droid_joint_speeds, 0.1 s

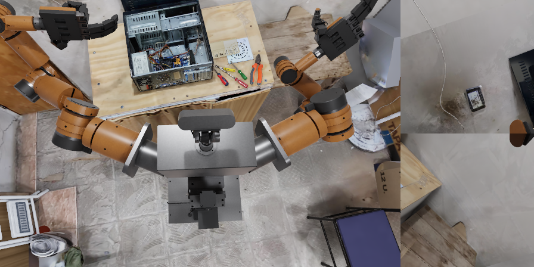R joints 126 -74 60 103 -101 -99 -89, 481 -559 433, 95 5 -30, -9 99 -13, 150, tips -94 -46 167, -184 -207 116, -160 -231 112, -38 -91 42, -19 -109 35. L joints -114 -25 -147 79 -129 -116 -68, 512 491 426, 92 7 -39, 22 -91 36, 151, tips -94 46 167, -183 208 115, -159 231 112, -36 90 44, -18 109 35. Camera -262 22 1280, 27 0 -96, -4 -100 -1

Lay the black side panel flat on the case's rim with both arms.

[-0.88, 0.57, 0.17, -0.08, 0.16, 0.19, 1.23, 0.00, 0.000, 0.000, 0.000, 0.000, 0.000, 0.000, 0.000, 0.000, 0.000, 0.000, 0.000, 0.000, 0.000, 0.000, 0.000, 0.03, -0.04, 0.12, -0.11, 0.12, 0.09, 0.19, 0.00, 0.000, 0.000, 0.000, 0.000, 0.000, 0.000, 0.000, 0.000, 0.000, 0.000, 0.000, 0.000, 0.000, 0.000, 0.000]
